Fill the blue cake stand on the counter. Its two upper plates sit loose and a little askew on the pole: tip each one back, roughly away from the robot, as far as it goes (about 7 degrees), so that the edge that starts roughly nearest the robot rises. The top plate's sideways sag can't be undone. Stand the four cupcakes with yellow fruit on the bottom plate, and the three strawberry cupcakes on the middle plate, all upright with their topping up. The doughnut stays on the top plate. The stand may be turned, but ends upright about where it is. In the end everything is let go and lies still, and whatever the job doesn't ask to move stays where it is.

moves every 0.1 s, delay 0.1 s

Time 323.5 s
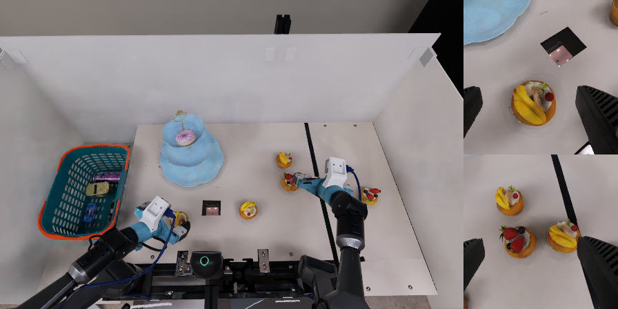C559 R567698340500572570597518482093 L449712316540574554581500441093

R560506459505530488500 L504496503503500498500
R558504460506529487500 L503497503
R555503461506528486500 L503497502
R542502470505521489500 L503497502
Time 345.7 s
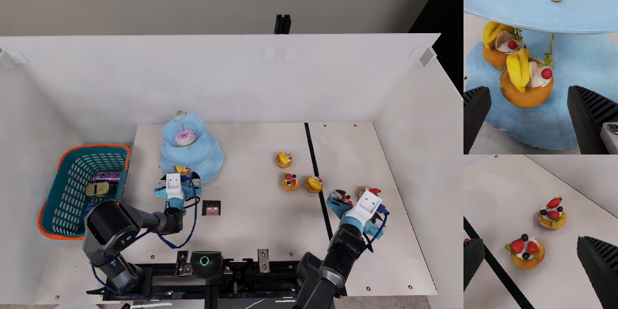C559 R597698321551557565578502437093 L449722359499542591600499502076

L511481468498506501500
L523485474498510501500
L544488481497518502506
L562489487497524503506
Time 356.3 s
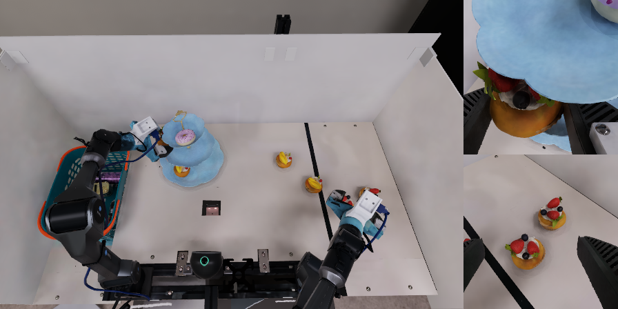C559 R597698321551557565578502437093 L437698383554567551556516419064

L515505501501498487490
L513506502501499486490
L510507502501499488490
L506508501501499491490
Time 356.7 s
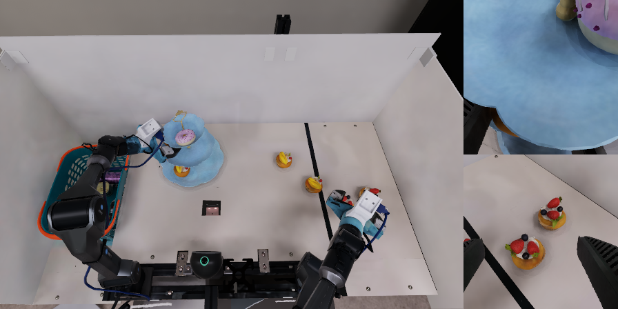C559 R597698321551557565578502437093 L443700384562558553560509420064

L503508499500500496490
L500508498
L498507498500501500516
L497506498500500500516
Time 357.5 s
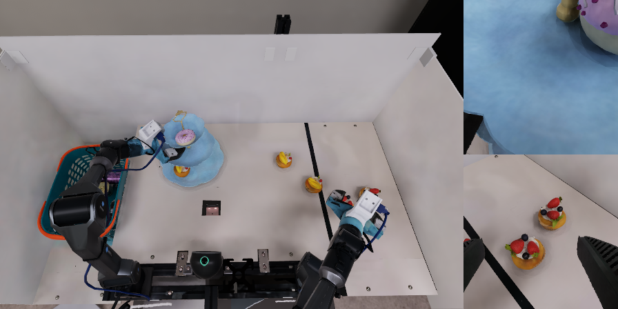C559 R597698321551557565578502437093 L445701384565554554560507421079

L498505497
L499503498
L499502499
hold
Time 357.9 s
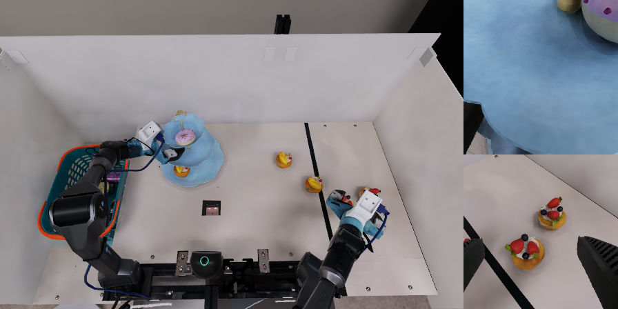C559 R597698321551557565578502437093 L444702384565554554561506421079

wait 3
R498510502499498501500 L492497494
R496520504498497502500 L485493488
R494532506496495503500 L470481476501501501500
R492539508495495504500 L460467467
R493532507497495502500 L453461464501495501505
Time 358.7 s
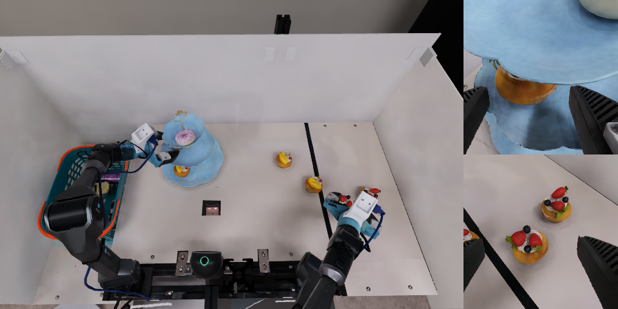C559 R595705322547561564579503439093 L438700379565554553560505421079

R494522506498496501500 L450461465499489501505
R497510504 L451471472497479500507
R499504503 L454479478496472499505
R500501502 L459487485497469497506
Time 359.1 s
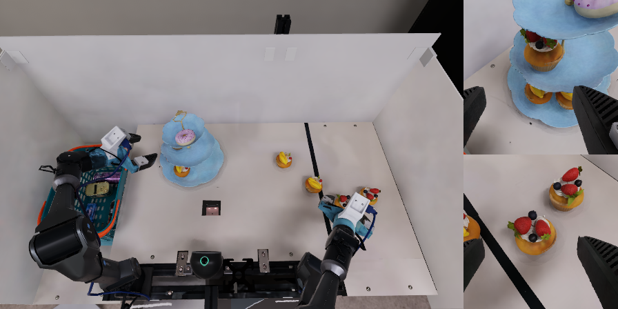C559 R594713323543564563581503442093 L423689369558555560569506428086

L459490491499467497500
L466493495500473497500
L474493498501479498500
L484493500502488499500
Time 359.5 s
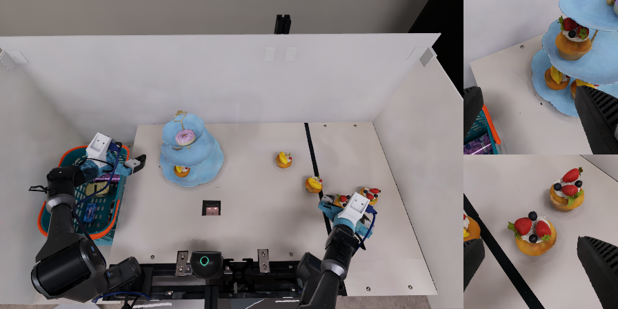C559 R594713323543564564581503442093 L411687364539556573588501452092

L491493502502493499500
L494494503502496500500
L495493503502496500500
L496493503502496500500
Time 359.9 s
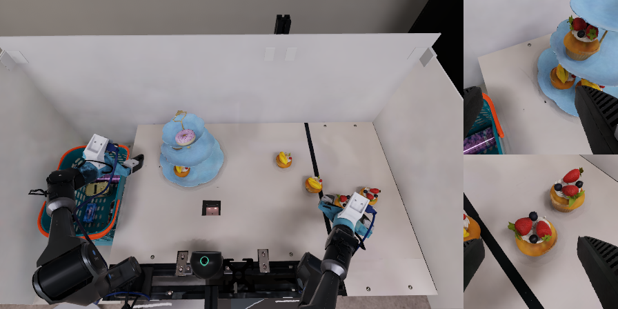C559 R594713323543564564582502442093 L409687363534556576591500459092

L496494503502496499500
L497495502502497500500
L498497501
L499498500
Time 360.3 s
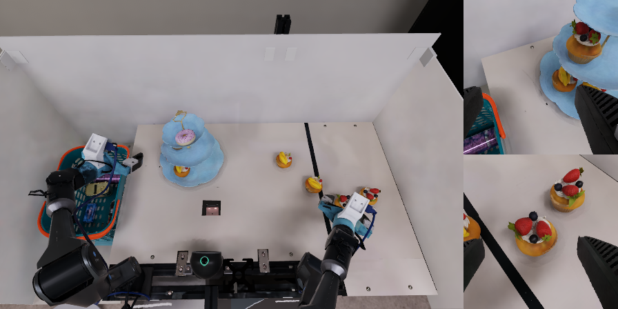C559 R594713323543564564582502442093 L408685363532555577592500461092

hold
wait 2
R504508503
R507516507
R511524512501501500500
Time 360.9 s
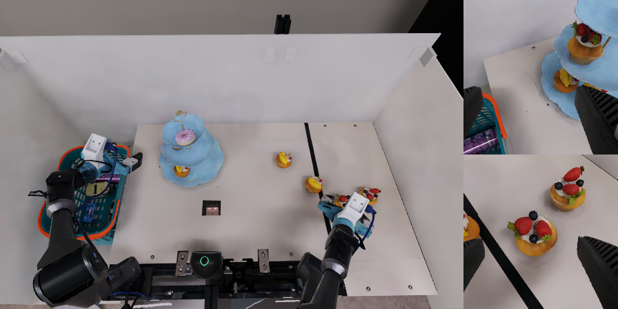C559 R594715324543564564582502443093 L408685363532554578592501462092

R514528516
R516527518503501498500
R517524519503500498500
R515517517503500498494
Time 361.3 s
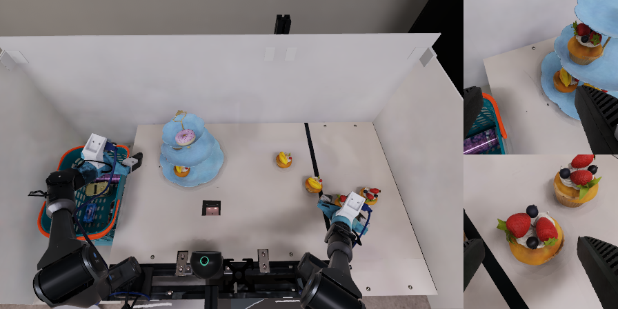C559 R597724328542565563582503443093 L408685363532554578592501462092

R513513514502500499494
R510507510502500499495
R508504507
R506499505
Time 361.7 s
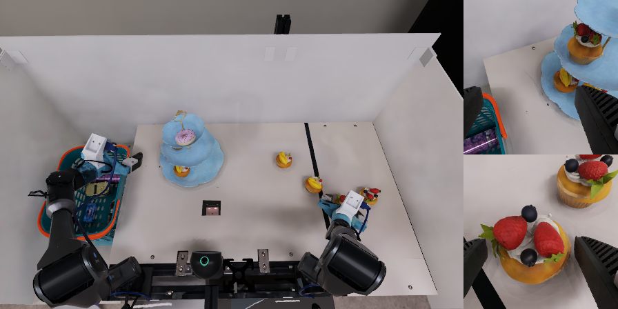C559 R600732332542565564582503443087 L408685363532554578592501462092

R505497503
R505496502
R505496502
R504496502
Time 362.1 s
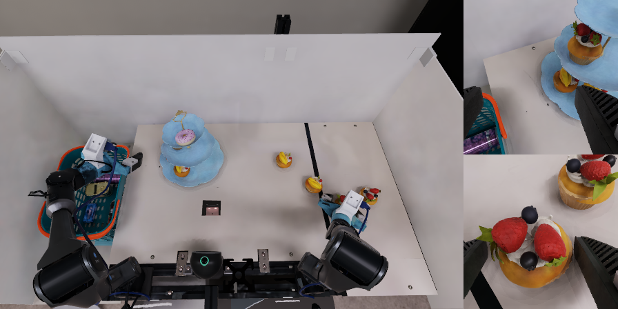C559 R600732333542565564583503444086 L408685363532554578592501462092

R504496502
R504496502
R503497501
R502498500
hold
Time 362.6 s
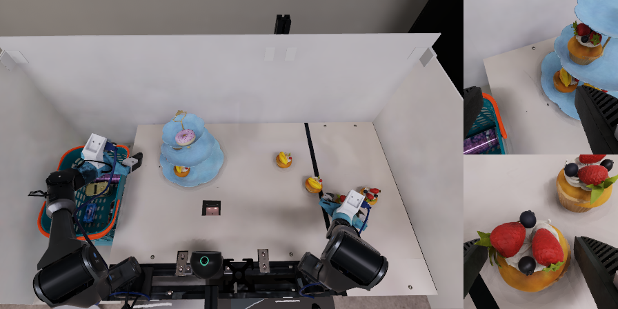C559 R601731333542564564582503443086 L408685363532554578592501462092

hold
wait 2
R500500501500500499460
R500500501500501499460
R500499501500500500462
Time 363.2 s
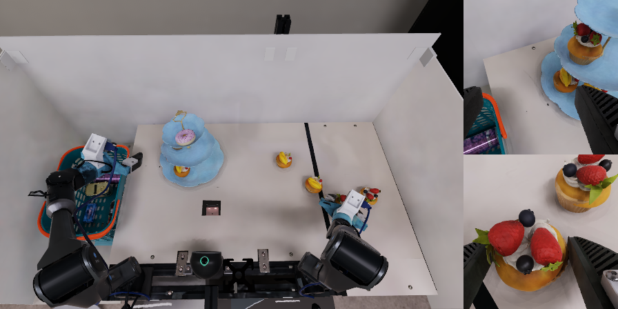C559 R602731333543564564582503442068 L408685363532554578592501462092

R500500500500500500472
R499494500500499500472
R500488500500500500472
R495476503500498500490
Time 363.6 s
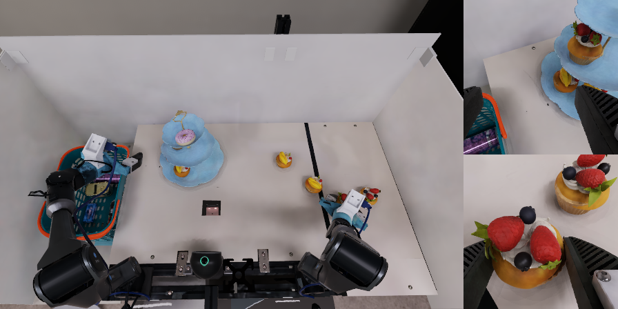C559 R602730334543563564582502443063 L408685363532554578592501462092

R490467506499496500490
R474458516498489501490
R460453525498483501490
R446457533498476502490
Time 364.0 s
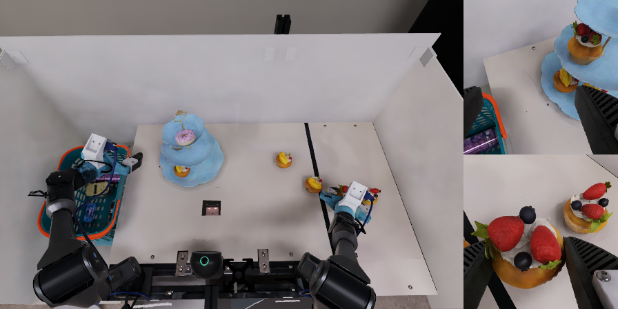C559 R597718338539562568586502449063 L408685363532554578592501462092

R439463536498472502490
R431472540497468502490
R426478542497466501490
R423484543497465501490
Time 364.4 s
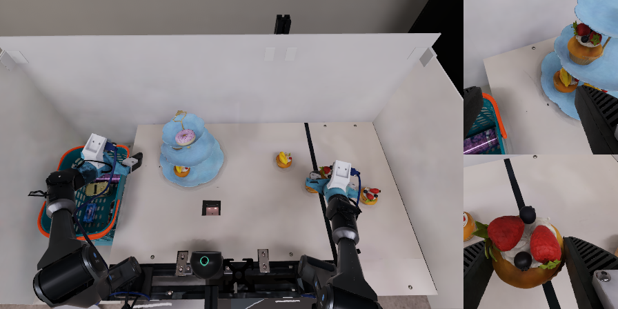C559 R578704351515563576598503478063 L408685363532554578592501462092

R423490543496466500490
R421492542496466501490
R420492542497466501490
R420493540497465501490
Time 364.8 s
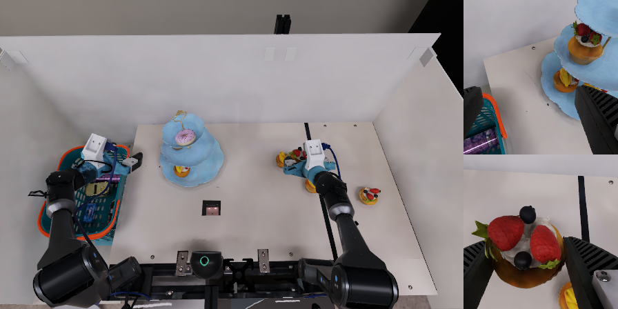C559 R556700364490564576599502512063 L408685363532554578592501462092

R419493539497464501490
R419494536498464501490
R419495534498463501490
R419497532498463501490
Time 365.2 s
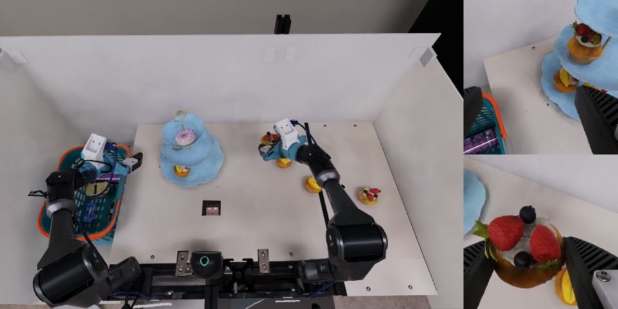C559 R528697380459566563585503553063 L408685363532554578592501462092

R420497530498464501490
R425498525498467501490
R429498521498469502490
R436499516499474502490
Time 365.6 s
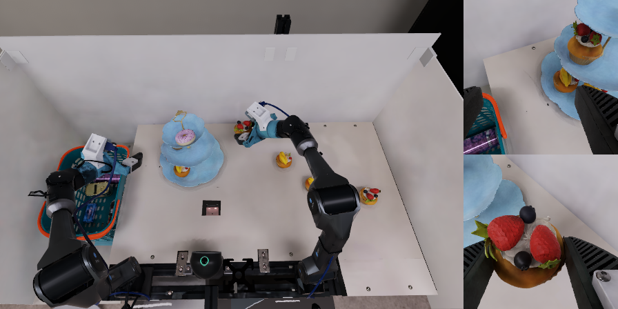C559 R506696391440566546563503578063 L408685363532554578592501462092

R442500513499477502490
R457501506499483501490
R471501501499488501490
R485501496498493500490
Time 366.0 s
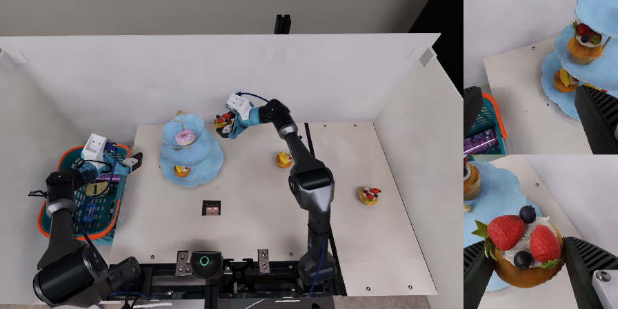C559 R486696399429564529540503592063 L408685363532554578592501462092

R492501495498496500490
R496500494498498500490
R497500494498498501490
R497501494498498501490
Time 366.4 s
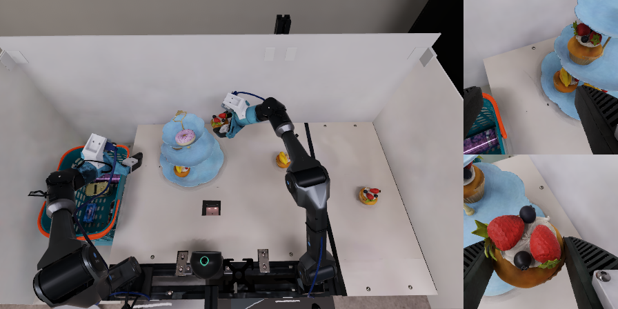C559 R484696399428564527537503593063 L408685363532554578592501462092

R497501494498498501490
R497501494498498501490
R497500496
R498500498
hold
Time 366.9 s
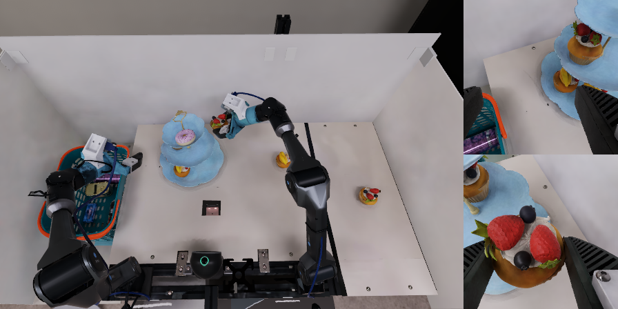C559 R484696398427564525536504593063 L408685363532554578592501462092

hold
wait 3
R495501496
R490504492
R483505489
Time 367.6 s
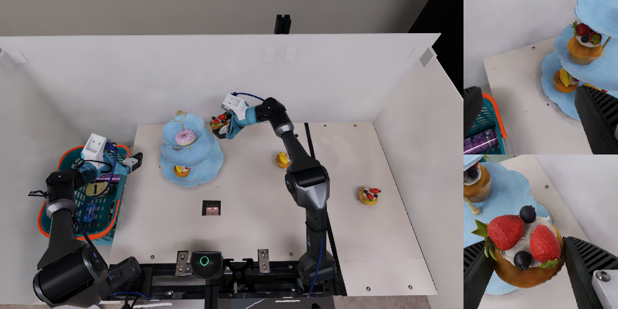C559 R483697397427564524536506593062 L408685363532554578592501462092

R476503488
R472500489
R472499489
R476502491
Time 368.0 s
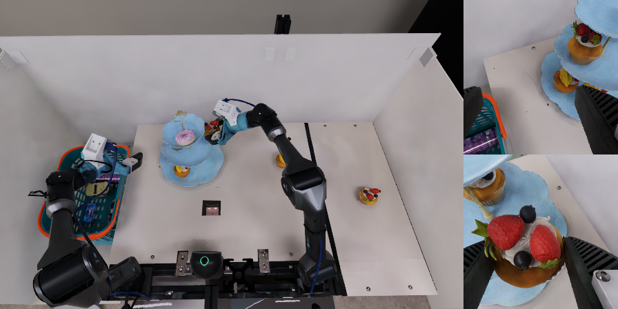C559 R475700392427564522534506594062 L408685363532554578592501462092

R480506493
R485506495
R487506496
R491505498501503500490
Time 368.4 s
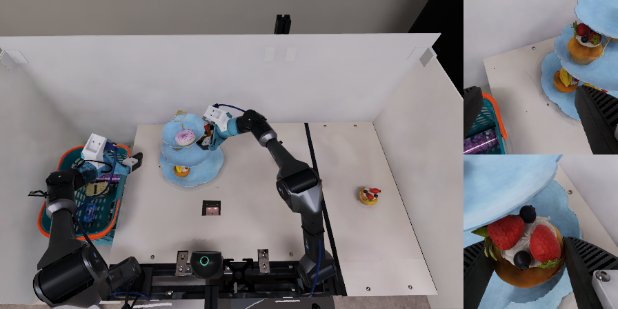C559 R467702389427564522534506594062 L408685363532554578592501462092

R494505499
R498504501
R500502502
R501501502501501500517
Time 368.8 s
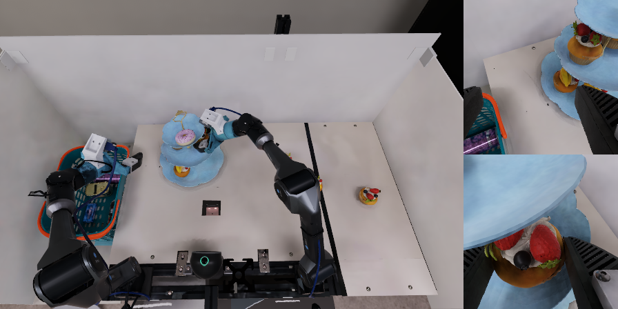C559 R465704388427564523535506593062 L408685363532554578592501462092

R501501501501501500517
R501500501501501500513
R502501501
R502501502
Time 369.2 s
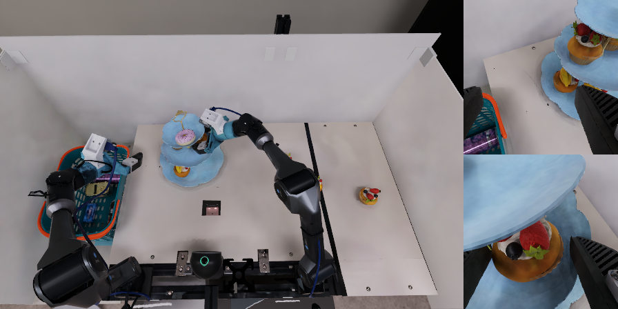C559 R465704388427564523535507593078 L408685363532554578592501462092

R502501502
R502500502
hold
hold
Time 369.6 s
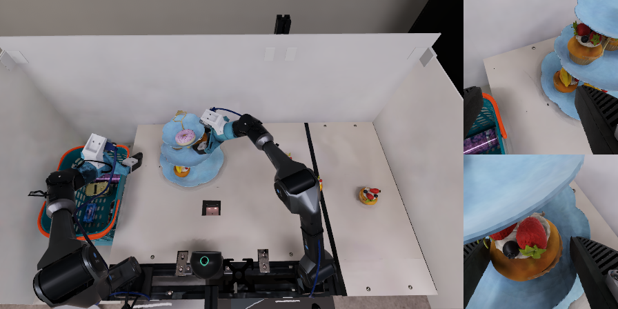C559 R465705388427564524536507593078 L408685363532554578592501462092

R501498500
R500498500
hold
hold
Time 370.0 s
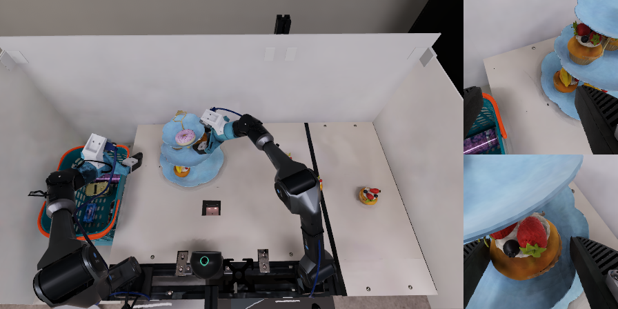C559 R465705388427564524536506593078 L408685363532554578592501462092

hold
R509496496
R519492492
R534481485
R548472482
R554472479499502499500
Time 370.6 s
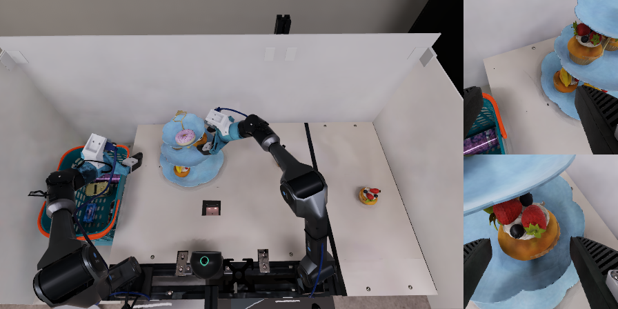C559 R472701385427564525536504593078 L408685363532554578592501462092

R553476478498505498500
R559490477496513495505
R568503475494521493505
R573515477493529493505
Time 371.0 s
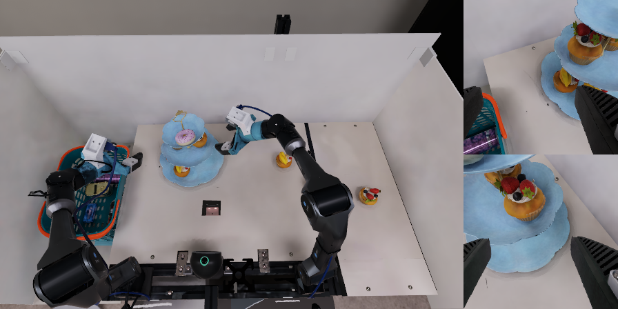C559 R488691380430565530542503591080 L408685363532554578592501462092

R575519481495534493500
R574521484497535495500
R574521484499536497500
R573521484502536498505
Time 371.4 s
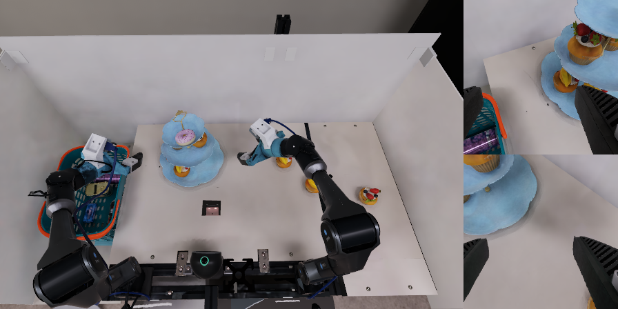C559 R515697371452572549573502568085 L408685363532554578592501462092

R573521483505536499505
R574520483508535500506
R574520482510534501500
R574519481512533502500
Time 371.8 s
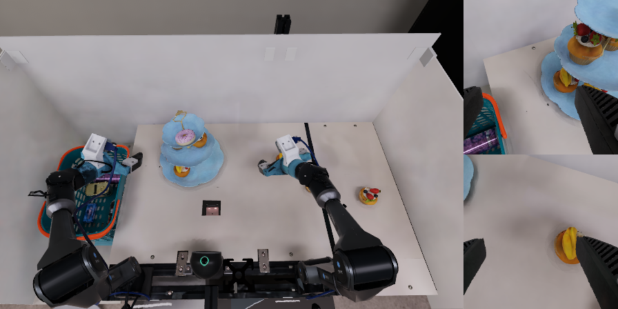C559 R538704365476570568594498534091 L408685363532554578592501462092

R574517480514533502500
R573515479515531503500
R571514478516529503500
R554509483514522503500
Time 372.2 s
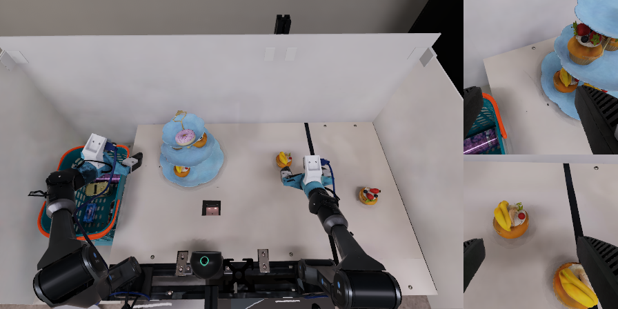C559 R563710358503559581600498497092 L408685363532554578592501462092

R536505488511515503500
R518501495507507501500
R509500498503504501500
R503501500
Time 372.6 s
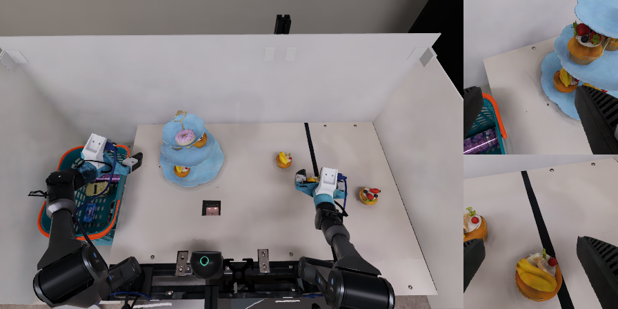C559 R575712354516550585598502480092 L408685363532554578592501462092

R501503500
R501503500
R501503500
R501502500
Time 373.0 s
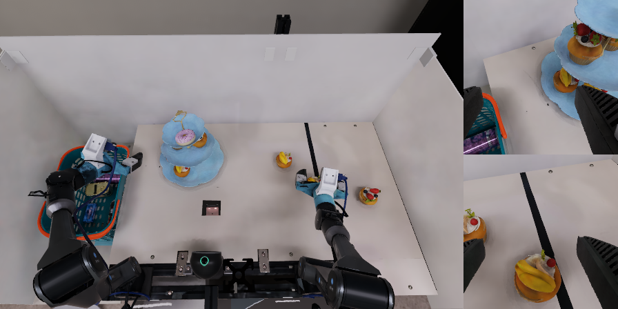C559 R575712354517549585598503479092 L408685363532554578592501462092

R501502500
R501503500
R501502500
hold
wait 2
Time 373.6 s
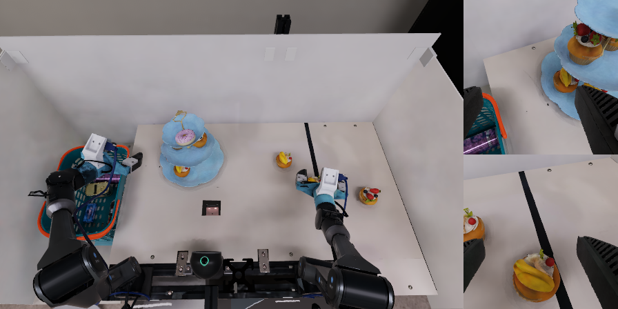C559 R576712354517550585598503479092 L408685363532554578592501462092

hold
R500511501
R501522501
R502534501
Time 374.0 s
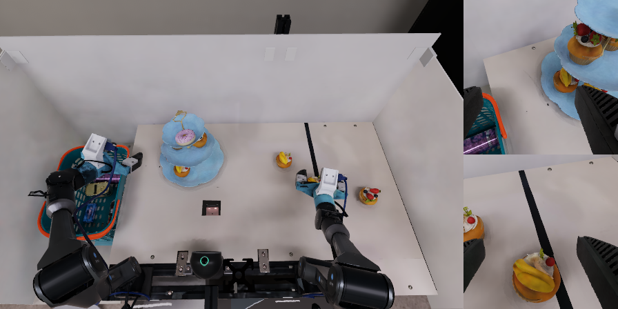C559 R576713354517550585598503479092 L408685363532554578592501462092

R501539500
R500533501502499499494
R500525501503499499494
R500514501502500499494
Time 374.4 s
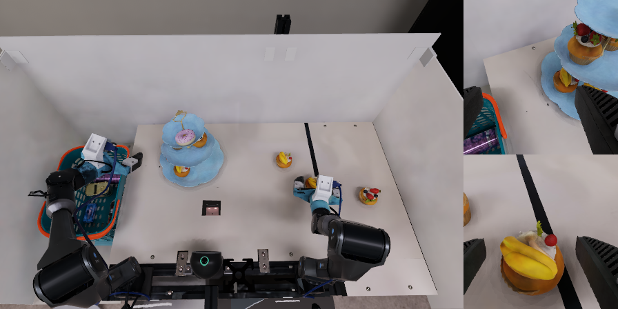C559 R576727354517551584598502479089 L408685363532554578592501462092

R500508501
R500504500
R500503499
R500501498
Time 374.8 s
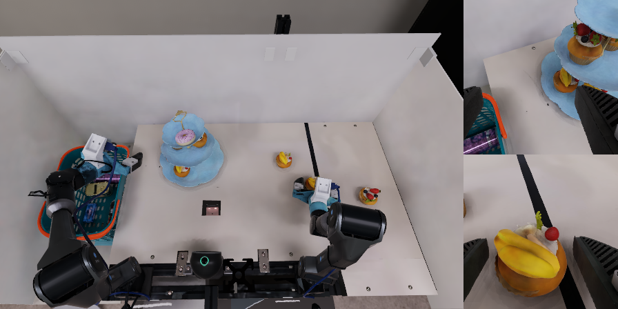C559 R576730355517549585598502479085 L408685363532554578592501462092

R500501498
R500501498
R500501498
R500501498
hold
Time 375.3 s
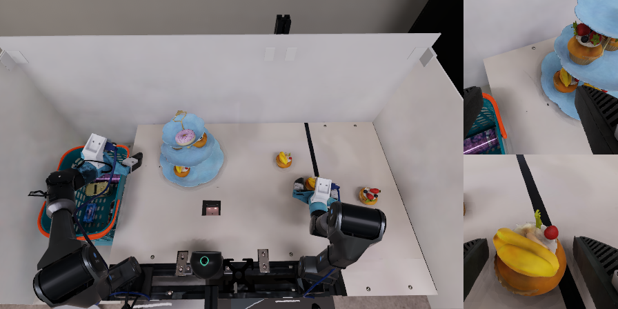C559 R576731355517549585598502479085 L408685363532554578592501462092

hold
hold
hold
R500500500501499500460
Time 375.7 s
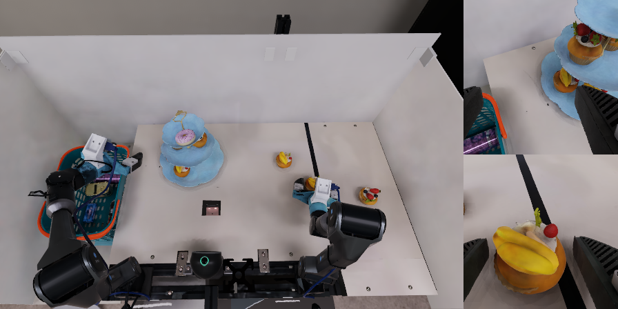C559 R576731354517549585598502479085 L408685363532554578592501462092

R500500500501499500460
R499500500500499500464
R499500500500500500476
R500494500500500500476
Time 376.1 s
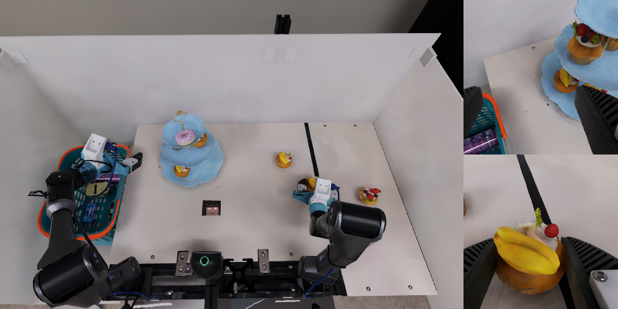C559 R576731354517549586598502479059 L408685363532554578592501462092

R501489500500500500476
R496477503
R492468508500498500490
R477459521500494500490
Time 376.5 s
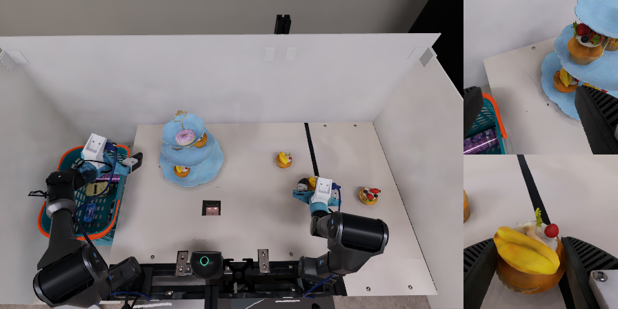C559 R576728354517549585598502479059 L408685363532554578592501462092

R465453531500491500490
R451453539499488500490
R444455543498486500490
R437465545495483500490
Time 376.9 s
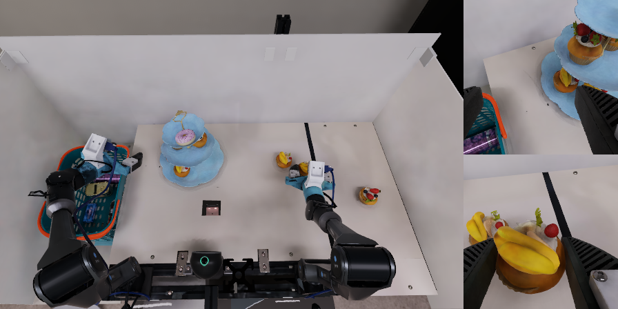C559 R563713364508550586599502490059 L408685363532554578592501462092

R433472547493480500490
R432486545492475499490
R432494543491471499490
R445501531491474499490
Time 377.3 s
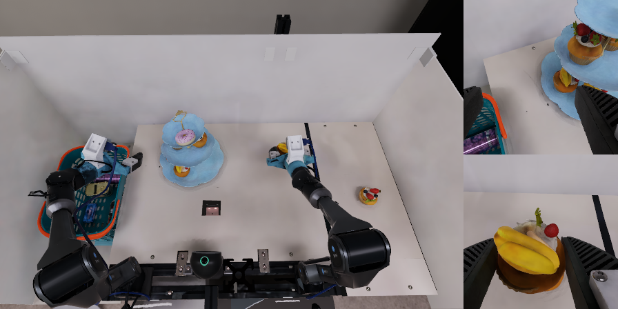C559 R543705379489556582599501512059 L408685363532554578592501462092

R456500524497476500490
R455500524500473502490
R450500529503468503490
R446498532505464504490
